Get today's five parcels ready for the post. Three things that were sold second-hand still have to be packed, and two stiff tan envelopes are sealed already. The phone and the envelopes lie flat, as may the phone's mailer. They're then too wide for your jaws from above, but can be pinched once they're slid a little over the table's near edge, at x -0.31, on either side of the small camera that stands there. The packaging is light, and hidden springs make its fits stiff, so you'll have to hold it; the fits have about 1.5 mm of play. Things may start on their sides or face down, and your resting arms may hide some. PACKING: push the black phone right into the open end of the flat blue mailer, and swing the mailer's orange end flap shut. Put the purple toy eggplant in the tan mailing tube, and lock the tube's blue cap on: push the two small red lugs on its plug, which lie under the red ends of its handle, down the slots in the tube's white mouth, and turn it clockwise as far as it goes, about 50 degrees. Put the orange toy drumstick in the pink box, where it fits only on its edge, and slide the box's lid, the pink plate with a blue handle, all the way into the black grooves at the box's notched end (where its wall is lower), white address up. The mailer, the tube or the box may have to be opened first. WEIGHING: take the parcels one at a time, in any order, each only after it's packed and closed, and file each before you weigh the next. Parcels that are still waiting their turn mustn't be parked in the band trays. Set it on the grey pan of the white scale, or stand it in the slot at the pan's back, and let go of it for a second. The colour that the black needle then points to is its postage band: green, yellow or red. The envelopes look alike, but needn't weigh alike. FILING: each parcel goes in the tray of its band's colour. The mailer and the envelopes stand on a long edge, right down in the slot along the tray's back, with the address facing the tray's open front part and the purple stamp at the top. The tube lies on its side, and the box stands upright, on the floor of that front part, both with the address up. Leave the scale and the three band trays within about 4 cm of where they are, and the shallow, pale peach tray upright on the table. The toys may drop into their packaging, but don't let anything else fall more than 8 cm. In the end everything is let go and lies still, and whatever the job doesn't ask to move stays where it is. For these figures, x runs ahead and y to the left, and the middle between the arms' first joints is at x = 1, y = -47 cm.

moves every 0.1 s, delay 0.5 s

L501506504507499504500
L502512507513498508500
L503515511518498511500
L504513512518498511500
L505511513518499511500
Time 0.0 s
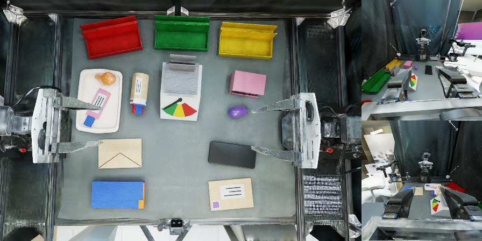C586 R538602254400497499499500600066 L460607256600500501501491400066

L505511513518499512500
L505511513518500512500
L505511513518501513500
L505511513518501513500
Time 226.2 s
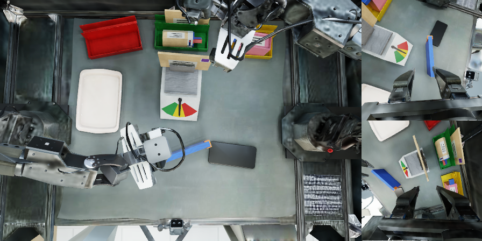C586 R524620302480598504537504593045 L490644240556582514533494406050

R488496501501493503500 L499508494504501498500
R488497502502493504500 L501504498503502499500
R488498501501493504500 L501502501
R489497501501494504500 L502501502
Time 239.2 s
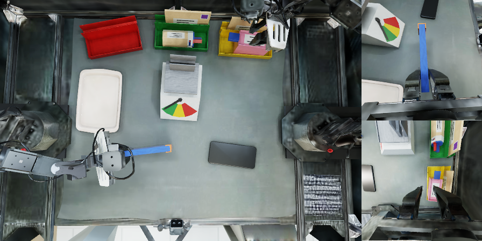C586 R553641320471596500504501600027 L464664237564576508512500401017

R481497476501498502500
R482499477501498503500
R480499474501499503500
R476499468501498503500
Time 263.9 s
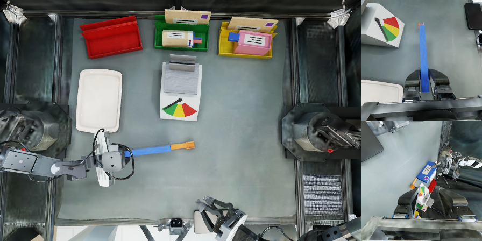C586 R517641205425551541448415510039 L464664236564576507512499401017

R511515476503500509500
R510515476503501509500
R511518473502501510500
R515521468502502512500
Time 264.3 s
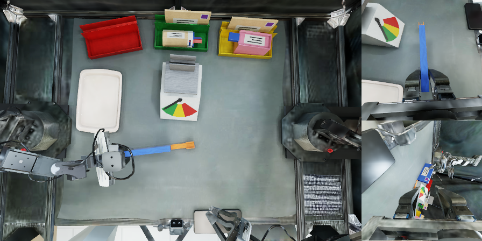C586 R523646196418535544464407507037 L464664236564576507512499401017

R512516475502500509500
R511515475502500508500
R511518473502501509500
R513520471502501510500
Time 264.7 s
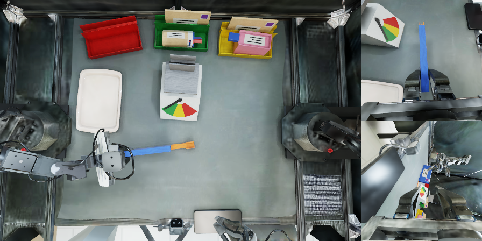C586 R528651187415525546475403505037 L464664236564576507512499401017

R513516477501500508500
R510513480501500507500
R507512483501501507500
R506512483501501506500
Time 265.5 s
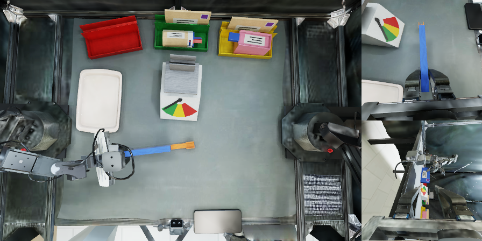C586 R538661169413508549493400502037 L464664236564576507512499401017

R502506493501500503500
R502507493501499503500
R503507492501499503500
R502505494501500503500
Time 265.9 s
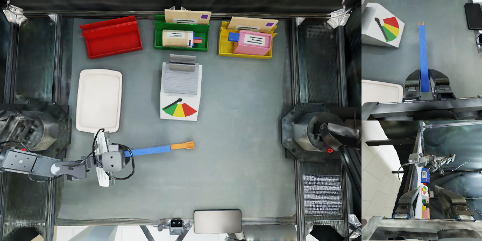C586 R540664165413504550497400502037 L464664236564576507512499401017

R501504497
R500503498
R499503499
R499502499
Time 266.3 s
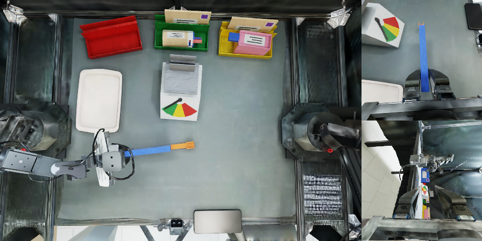C586 R541665163413502550499400502037 L464664236564576507512499401017

R499502499
R500502499
hold
hold
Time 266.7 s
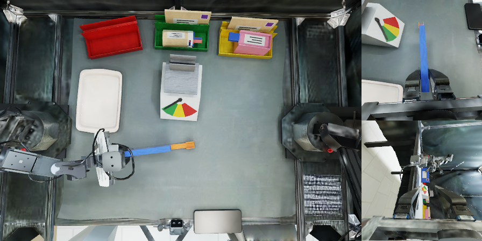C586 R542665162413501550500400502037 L464664236564576507512499401017

hold
hold
hold
R500508499500500499500
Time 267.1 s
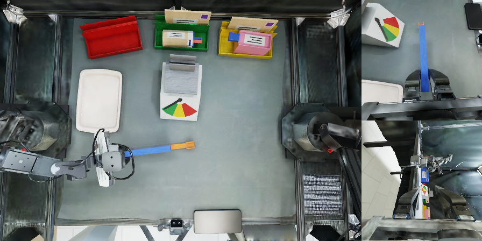C586 R541666161413500550501400501037 L464664236564576507512499401017

R501518499502499498500
R501523500
R501525501
R501518508
R501512516
R500506523
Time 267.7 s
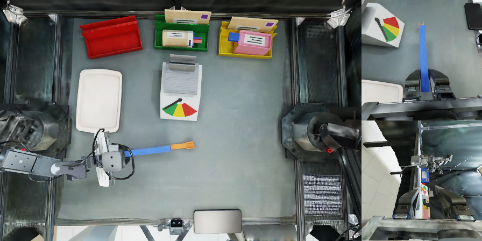C586 R541667161413499550501400500037 L464664236564576507512499401017

R499502525
R498496517
R498494509
R497493504498502500463
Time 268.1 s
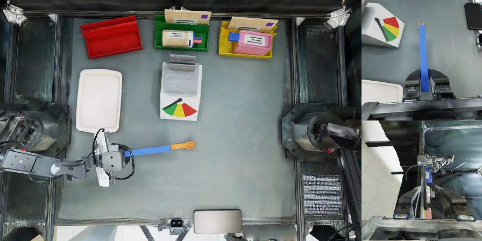C586 R542675162413499549501400500037 L464664236564576507512499401017

R497493503498502500463
R498493502498501500478
R498497504498501499490
R499498503499501499492
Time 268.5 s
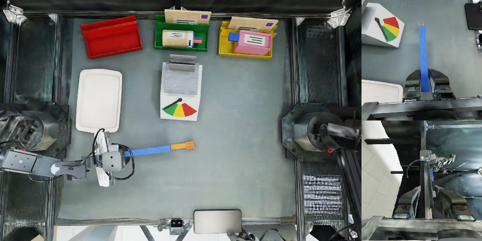C586 R542678168412499548500400498037 L464664236564576507512499401017

R498499503500501499492
R498499502500501500492
R499488502
R500477502
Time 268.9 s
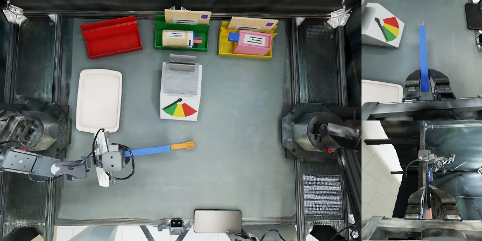C586 R542676168412499548500400499009 L464664236564576507512499401017

R500464506
R501458512
R500461513
R499465519498500496492
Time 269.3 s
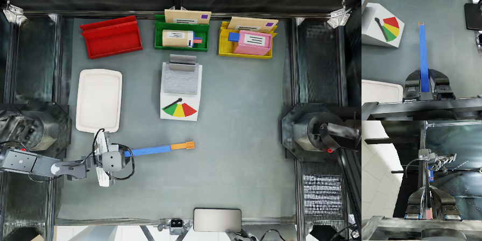C586 R542676169413500549499400500009 L464664236564576507512499401017

R498468523496501490492
R499474518495501491492
R499482518494502488492
R499486518492502485492
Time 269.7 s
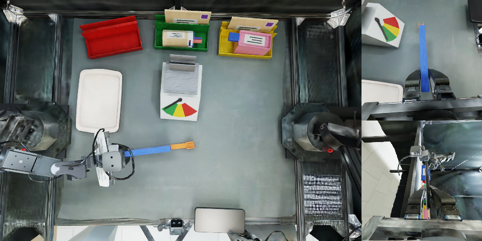C586 R542666173413501550499400500009 L464664236564576507512499401017

R498486520489502483492
R497487521487502483492
R498489520486501484492
R499489519485501485492
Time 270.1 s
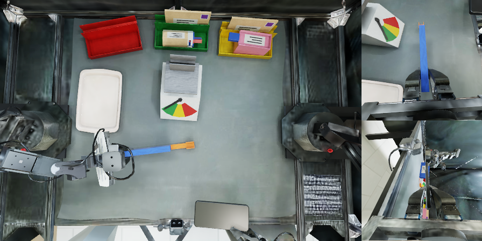C586 R541656181415513551489401505009 L464664236564576507512499401017

R499490518484501486492
R499490517483501486492
R499491517482500488492
R498491516482500489492
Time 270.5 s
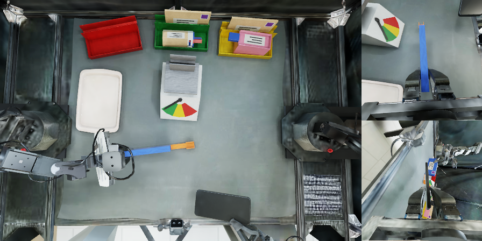C586 R540652189422537550469407520009 L464664236564576507512499401017

R498492516481500490492
R498492516480500491492
R498493516479500493492
R498494515479500495492
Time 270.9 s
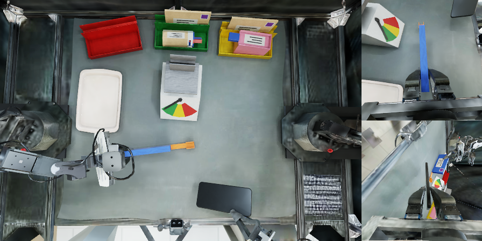C586 R540649196432560542454420539009 L464664236564576507512499401017

R498495515479500497492
R497495515479500498492
R497496515479501500492
R496496515479502501492
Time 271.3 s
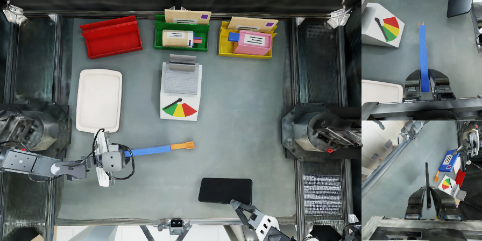C586 R539645203441577526446439557009 L464664236564576507512499401017

R496498515479502503492
R494499516479503505492
R492500516480504507492
R492501516481506509492
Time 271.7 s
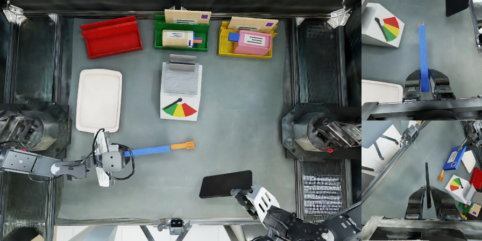C586 R539642211445583506445458573009 L464664236564576507512499401017

R490503518483508510492
R488504520484508512492
R486508523486510512492 L501501499
R484510526487513513492 L501502499
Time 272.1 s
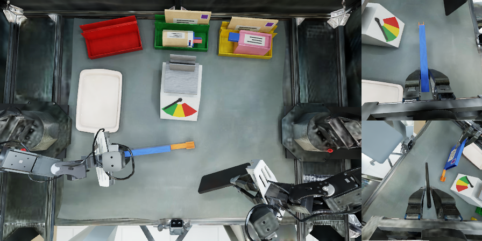C586 R538641218441580487450477584009 L464664236564576507512499401017

R482513526490513511492 L500502500
R482514523493511509492
R483515519495509506492
R487513513497506504492
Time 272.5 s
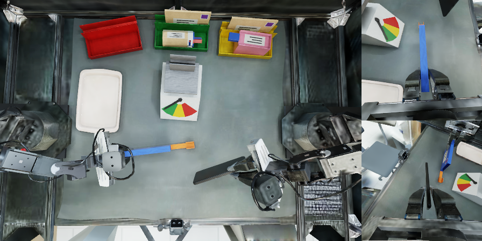C586 R536641226430567478461490592009 L464664236564576507512500401017

R489513510499504501492
R489512508500503500492
R490512507500503499492
R491511505500502499492
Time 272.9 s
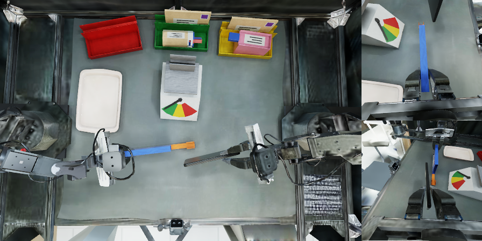C586 R531644236418554482477498597009 L465664236564576507512500401017

R491510505501502499492
R491509505501502499492
R491508504
R491507504501502499492
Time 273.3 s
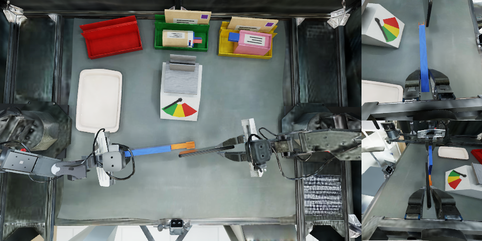C586 R528647240416552486483500599009 L465664236564576507512500401017

R491505503
R492503500
R492501498
R492501498
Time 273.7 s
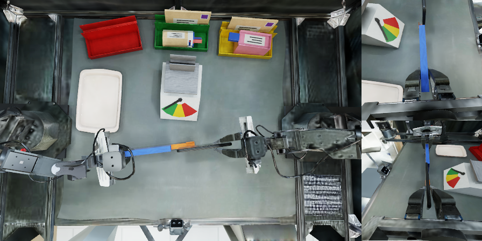C586 R527649243416552489487500599009 L465664236564576507512500401017

R492502498
R492501498
R495501498
R496500498
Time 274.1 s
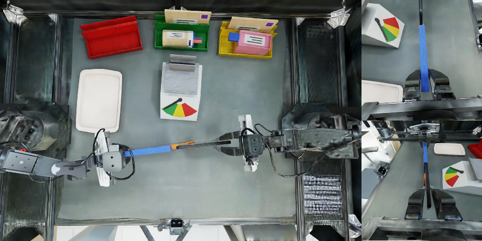C586 R527650244416553491489500599009 L465664236564576507512500401017

R498500499
hold
hold
hold
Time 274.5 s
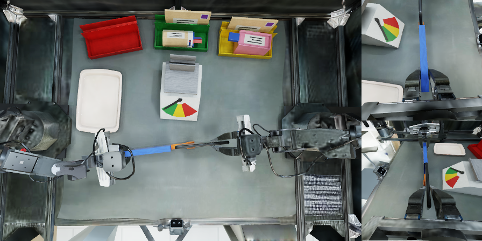C586 R526651244416553491489500599009 L465664236564576507512500401017

R502503500498499503492
R503506499496499507492
R506511500496499506492
R506514502497499504492
R506517502
R504517502
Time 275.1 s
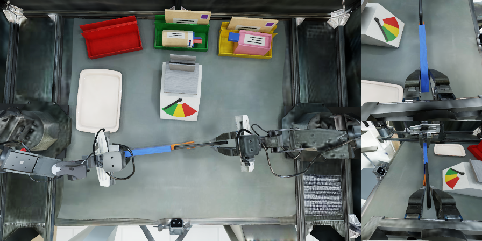C586 R525651243415552490488500599009 L464665236564576507512500401017

R505514502
R505513502
R505513501
R505513501
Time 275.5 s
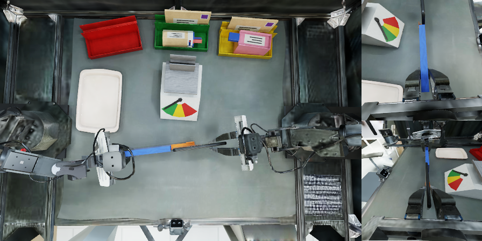C586 R524653243412545487486503599009 L464665236564576507512500401017

R502510501
R500509501
R499506501
R501504501
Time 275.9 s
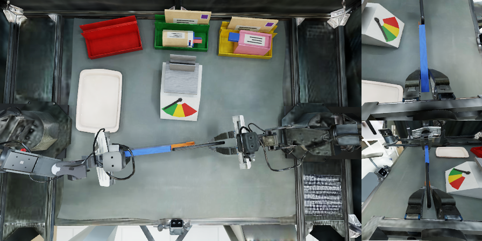C586 R524656243411544486486504599009 L464665236564576507512500401017

R501503502
R502502501
R502502501
R503503501
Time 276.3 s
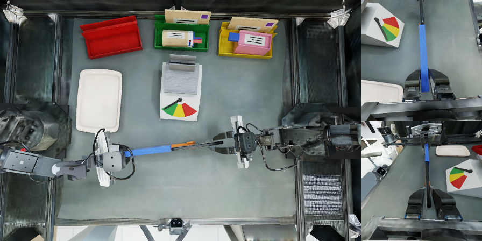C586 R523658243412545486487504599009 L464665236564576507512500401017

R503503501
R502503501
R502502501
R502502500
R502501500
R502502500
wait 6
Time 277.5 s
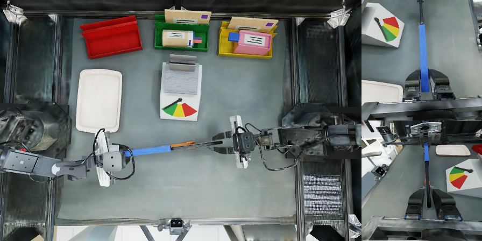C586 R523659243412545487487504599009 L464665236564576507512500401017

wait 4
R498500500
R495500500
R492500500500501501492
R490499499
R489499499500500502492
R488499499
R485500498
R482499498
R477498497
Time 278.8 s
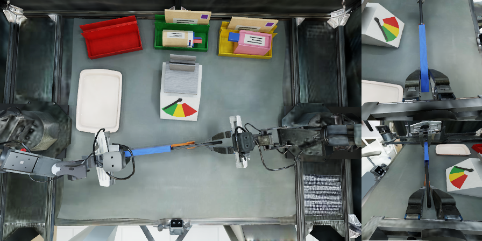C586 R522659243412545487487503599009 L464665236564576507512500401017

R474499497
R471499496
R470499496
R479499496
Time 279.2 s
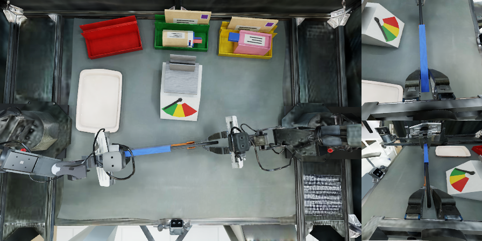C586 R519659243411544487487503599009 L464665236564576507512500401017

R481498497
R481498496
R480498496
R486499497
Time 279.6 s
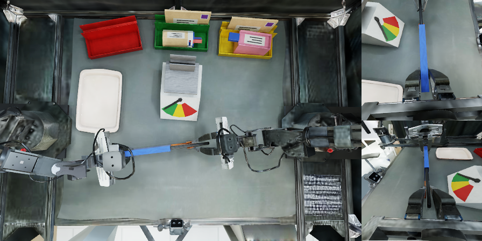C586 R511659242411544487487503599009 L464665236564576507512499401017

R488499497
R488499497
R487498497
R488498498
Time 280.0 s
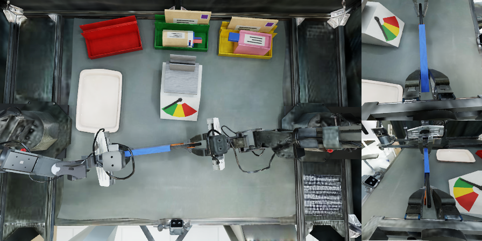C586 R505659242411544487487503599009 L464665236564576507512499401017

R488498497
R488498498
R491499498
R493498498499501501518
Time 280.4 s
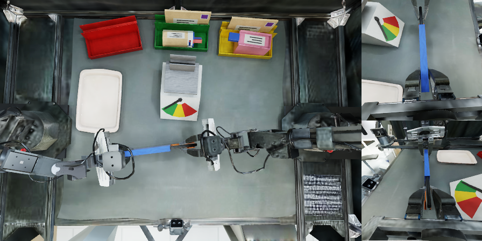C586 R502659241411544487487503599009 L464665236564576507512499401017

R495498498499501501518
R495496499499500501513
R495494499
R495494498
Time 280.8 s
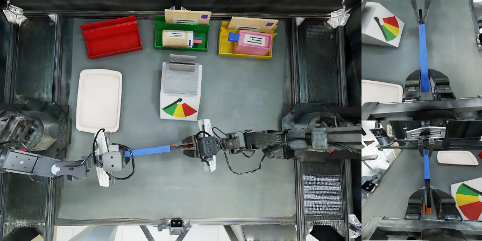C586 R499659241411544487487502599009 L464665236564576507512499401017

R496495500
R497496500
R499497500
hold
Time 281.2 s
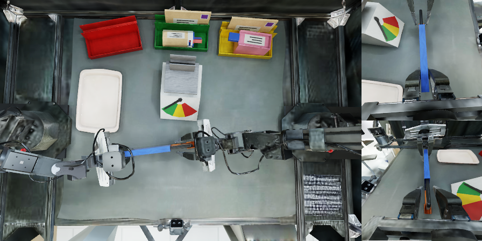C586 R499661241412545487487503599026 L464665236564576507512499401017

hold
hold
hold
hold
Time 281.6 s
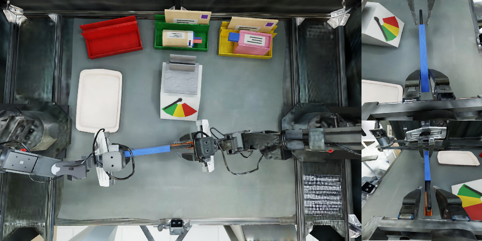C586 R498660240411544487487503599026 L464665236564576507512499401017

R499498500
hold
R514503503501501503500
R528507504502501505500
R529509503502501504500
R532511502501501504500
R538513503502500505500
R532512502502500504500
R527514502
R526516501
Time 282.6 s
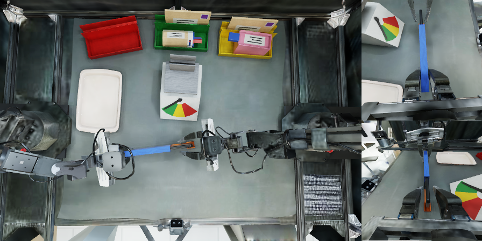C586 R502660242409541488488502599026 L464665236564576507512499401017

R521515501501500497474
R513512500501500497474
R509511499501499497488
R508510499501499497500
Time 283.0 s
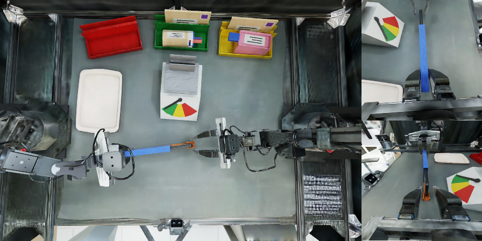C586 R512662243406534490489500599026 L464665236564576507512499401017

R507510500501499497500
R507510500501500497500
R500508500
R492506498
